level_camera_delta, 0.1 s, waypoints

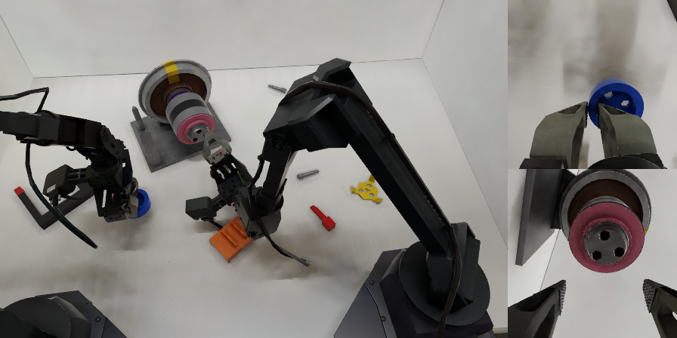R -81 600 467, -43 5 90, -30 -95 -9, 68. L -250 647 342, 4 100 -8, -17 8 98, 10. Camera 715, -1 83 56, 100 1 0

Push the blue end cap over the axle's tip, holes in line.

R560477514500510488500 L521501470481496487490
